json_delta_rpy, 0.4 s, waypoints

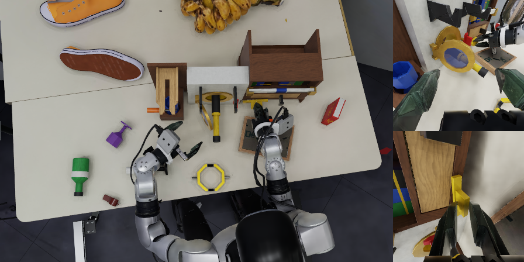R 381 -133 54, 85 -9 -52, -52 -7 -85, 16. L 330 94 119, 45 -85 -28, -86 -50 12, 82. Camera 140 118 1106, 19 -4 -98, -21 -98 0

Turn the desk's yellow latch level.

{"right": {"position": {"x": 0.8, "y": 1.0, "z": 3.8}, "rotation": {"roll": 11.4, "pitch": -2.2, "yaw": 5.7}, "grip": 0.00}}
